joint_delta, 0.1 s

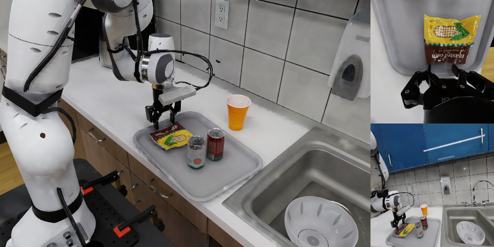R joints -8 19 24 -136 -17 152 -56, 474 149 28, -2 -2 -100, -99 12 2, 70. Camera -140 -603 724, 56 59 -58, 72 -69 0

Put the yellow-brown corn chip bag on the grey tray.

R492488507480510520492501
